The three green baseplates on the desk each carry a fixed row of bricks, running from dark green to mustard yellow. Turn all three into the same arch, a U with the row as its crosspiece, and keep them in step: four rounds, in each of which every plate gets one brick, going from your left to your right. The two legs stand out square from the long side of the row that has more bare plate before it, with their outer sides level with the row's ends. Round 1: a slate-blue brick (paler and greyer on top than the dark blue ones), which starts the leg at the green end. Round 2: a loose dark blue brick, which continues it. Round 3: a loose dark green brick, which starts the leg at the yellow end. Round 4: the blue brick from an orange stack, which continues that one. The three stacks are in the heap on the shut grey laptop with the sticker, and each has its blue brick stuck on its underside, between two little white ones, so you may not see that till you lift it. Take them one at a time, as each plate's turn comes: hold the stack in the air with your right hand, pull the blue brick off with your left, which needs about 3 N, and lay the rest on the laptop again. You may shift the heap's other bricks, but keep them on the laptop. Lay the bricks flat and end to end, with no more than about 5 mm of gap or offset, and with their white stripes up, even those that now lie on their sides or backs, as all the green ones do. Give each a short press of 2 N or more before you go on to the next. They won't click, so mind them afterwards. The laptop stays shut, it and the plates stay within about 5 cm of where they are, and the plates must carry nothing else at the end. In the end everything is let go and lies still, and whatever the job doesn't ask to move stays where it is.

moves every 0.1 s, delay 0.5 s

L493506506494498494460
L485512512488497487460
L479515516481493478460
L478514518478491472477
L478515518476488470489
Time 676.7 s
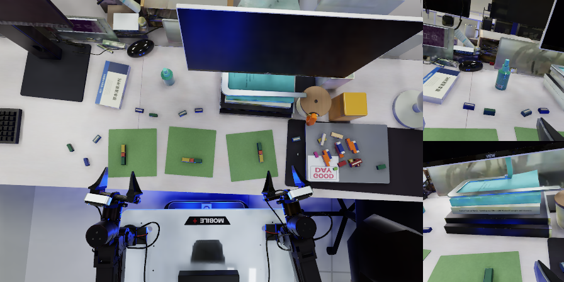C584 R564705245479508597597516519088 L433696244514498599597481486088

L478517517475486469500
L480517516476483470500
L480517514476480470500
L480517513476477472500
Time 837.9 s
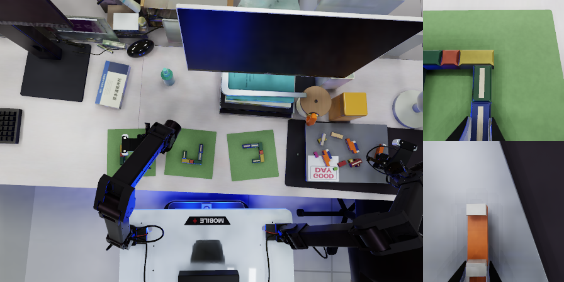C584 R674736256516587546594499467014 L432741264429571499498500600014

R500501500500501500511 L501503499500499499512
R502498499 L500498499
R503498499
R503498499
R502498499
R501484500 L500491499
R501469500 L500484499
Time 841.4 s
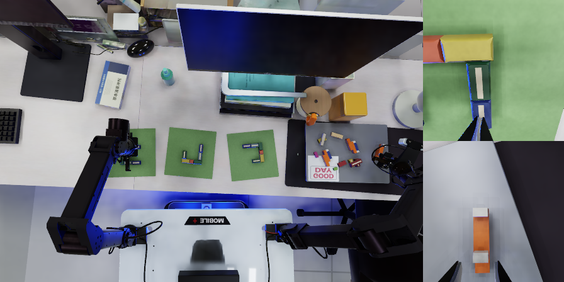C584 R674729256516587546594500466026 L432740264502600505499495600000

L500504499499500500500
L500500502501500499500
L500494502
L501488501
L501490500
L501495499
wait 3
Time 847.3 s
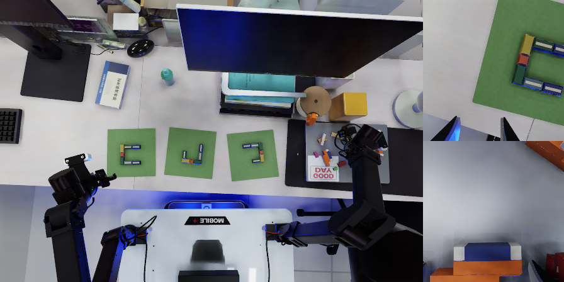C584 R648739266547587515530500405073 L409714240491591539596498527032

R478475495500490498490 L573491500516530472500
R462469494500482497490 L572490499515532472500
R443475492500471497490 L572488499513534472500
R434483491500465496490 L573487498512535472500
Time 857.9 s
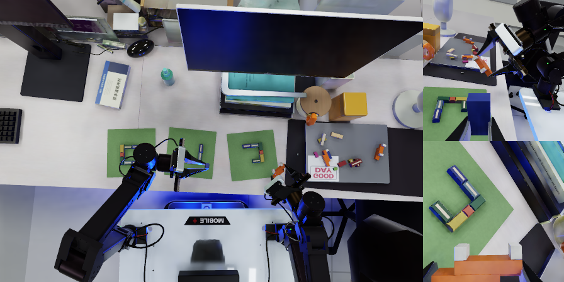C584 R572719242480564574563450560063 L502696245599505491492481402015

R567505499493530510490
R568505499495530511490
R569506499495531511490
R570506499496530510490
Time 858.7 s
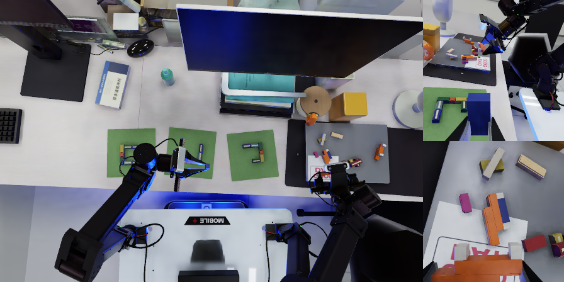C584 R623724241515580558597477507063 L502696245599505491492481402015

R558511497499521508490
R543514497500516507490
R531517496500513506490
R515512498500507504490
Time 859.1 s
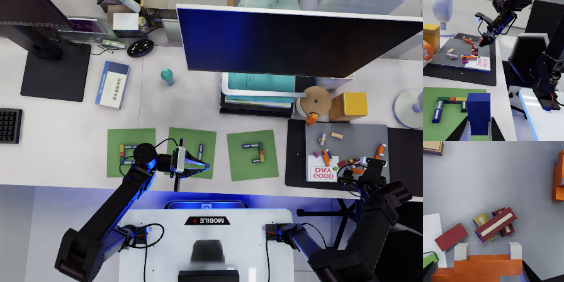C584 R646726242523584549596487477063 L502696245599505490492481402015

R506504499499503501490
hold
hold
hold
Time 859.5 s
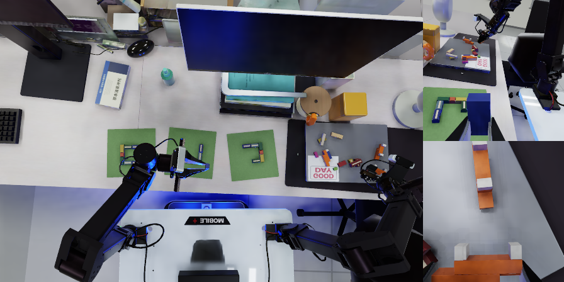C584 R666731242527586543589494455063 L502696245599505490492481402015

hold
hold
hold
hold
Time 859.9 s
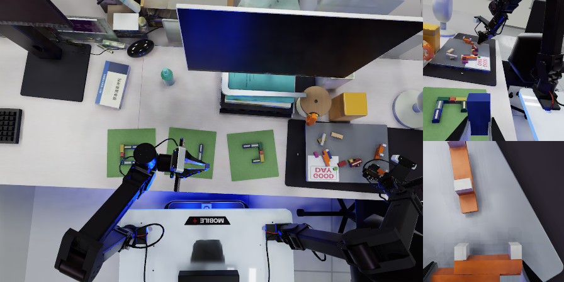C584 R669733241527587542588496452063 L502696245599505490492481402015

hold
hold
hold
R499506500501500502490
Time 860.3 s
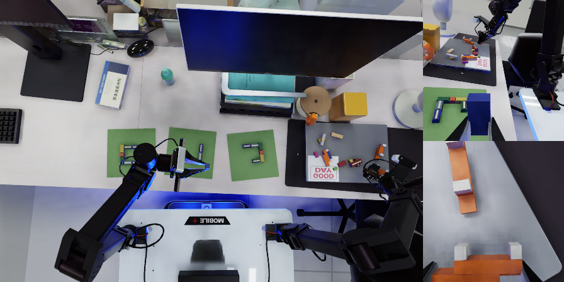C584 R669733241527587541587495451063 L502696245599505491492481402015

R499512500501500504490
R499515500501500504490
R500514500
R500509501
R499507500
R499504500
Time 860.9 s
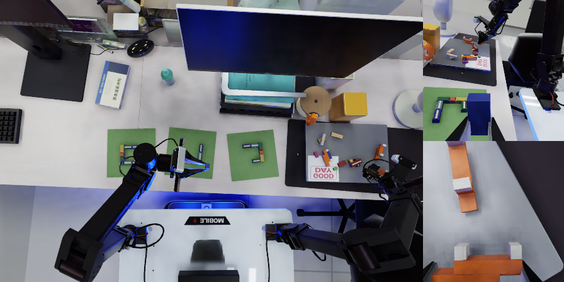C584 R669735241526588541587497451063 L502696245599505491492481402015

R500503501
R499503501
R499503500
hold
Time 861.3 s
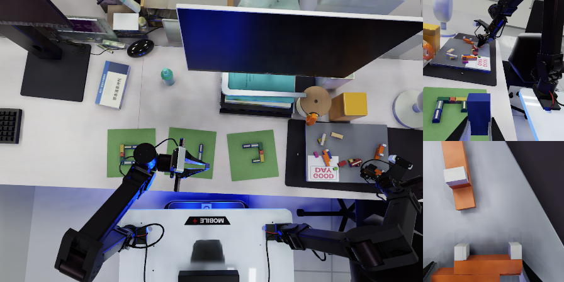C584 R669738241525588541587498451063 L502696245599505491492481402015

hold
hold
hold
R500501500500500501514
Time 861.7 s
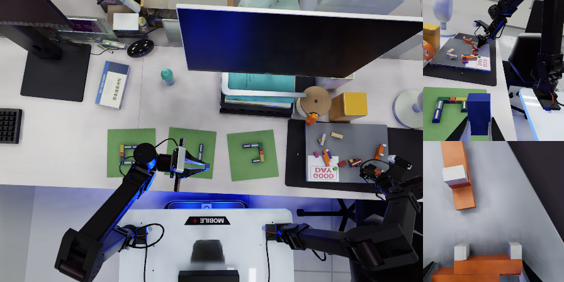C584 R669739241524588542587499451063 L502696245599505491492481402015

R500501500500500501514
R500501500499500500512
hold
hold
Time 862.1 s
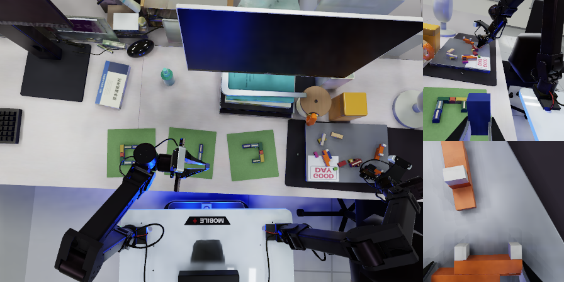C584 R669739241524587542587499451063 L502696245599505491492481402015

hold
hold
hold
hold
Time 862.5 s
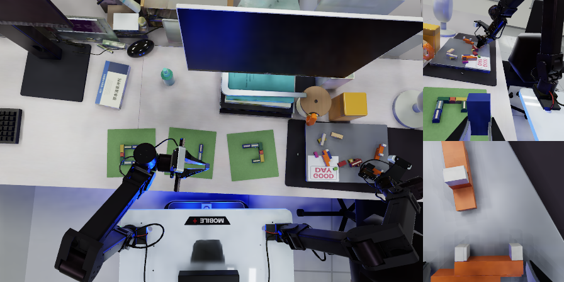C584 R669739241524587542587500451075 L502696245599505491492481402015

R499494498
R498488496
R488477496502498500500
R481466497505495499500
R460465501509489500500
R443470503510485501500
R432474507512481501500
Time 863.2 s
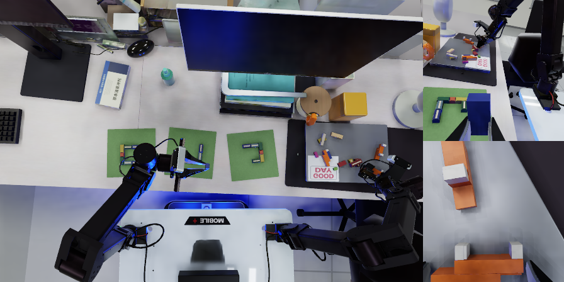C584 R668739241523588541587500451075 L502696245599505491492481402015

R431475509514479501500
R430477509515477502500
R429478509515475503500
R427479509515473504500
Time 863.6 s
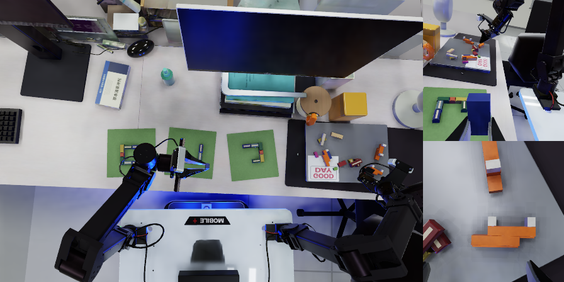C584 R655727239519586548591503459075 L502696245599505491492481402015

R426479508516472505500
R426478507516472506500
R426478506516471507500
R426477506515470509500
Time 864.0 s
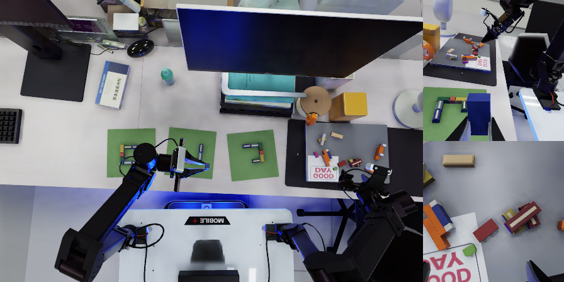C584 R633720240505578562598509481075 L502696245599505491492481402015

R426477505515469510500
R426477504514470510500
R426477503514470511500
R428476503513471512500
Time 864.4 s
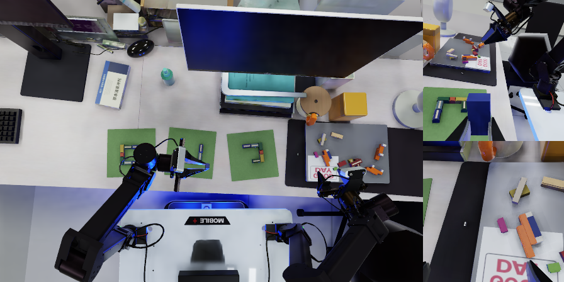C584 R603712242475564572597515520075 L502696245599505491492481402015

R429476504512471512500
R430475504510472512500
R430475504509473512500
R431476503507475512500
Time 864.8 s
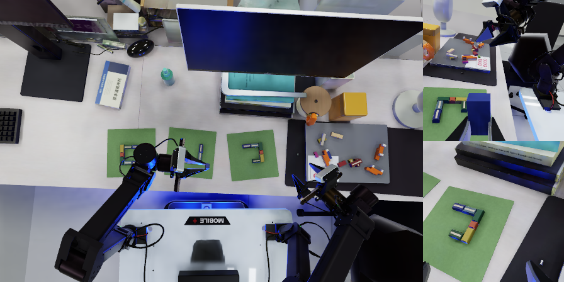C584 R575705244441550564579519558075 L502696245599505491492481402015

R431476503506476512500
R431477503505477511500
R431478503506479510500
R444483504506485507500
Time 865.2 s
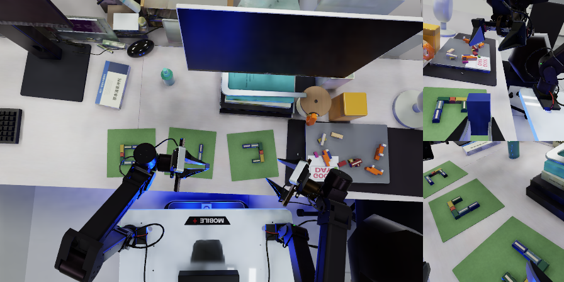C584 R548698244416535541549518585075 L502696245599505491492481402015

R457488504505490505500
R478492503503495503500
R492494501502498503500
R499494501
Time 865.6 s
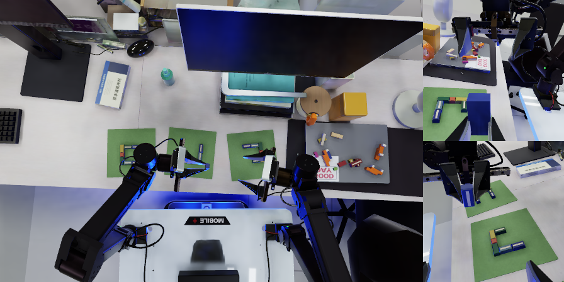C584 R522692244404523514518519596075 L502696245599505491492481402015

R500495500
R500497499
R500497499
R500498499
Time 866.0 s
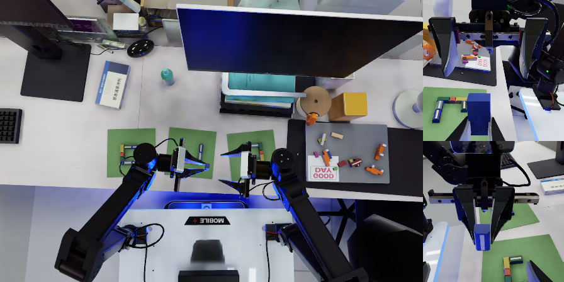C584 R511690245402519506510517598075 L502696245599505491492481402015

R500498499
hold
hold
hold
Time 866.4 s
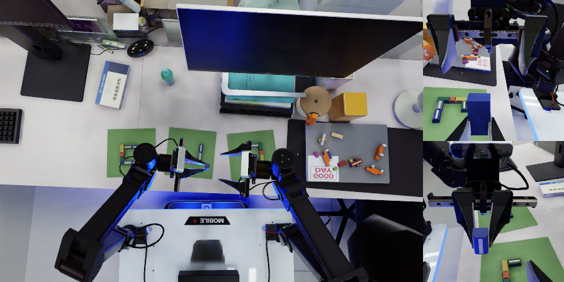C584 R511690246402518507510516598075 L502696245599505491492481402015

R493501501499500500460
R487502503498500501460
R483502504498501501466
R483501505499502501485
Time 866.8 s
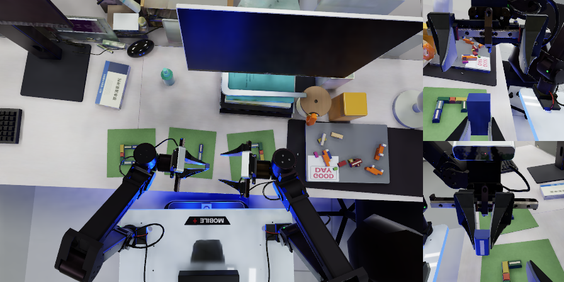C584 R511689245402517506509516598075 L502696245599505491492481402015

R486500504500502501494
R489500504
R492499503
R494500503
